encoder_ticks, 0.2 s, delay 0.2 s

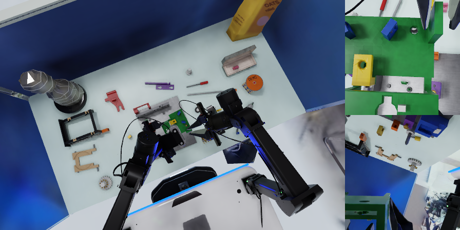R joints 8 91 78 -58 -54 90, 313 -118 214, 8 83 -56, -94 -12 -31, 19. L joints -40 100 92 -40 11 42, 342 -35 206, 35 -57 -75, -93 -14 -32, 68. Camera 284 -35 968, 14 -6 -99, -37 -93 0
2138,3082,2931,1390,1428,3076,19,1594,3190,3090,1594,2172,2531,68

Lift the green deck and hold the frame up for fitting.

2151,3081,2918,1427,1444,3099,16,1594,3190,3090,1594,2172,2531,27
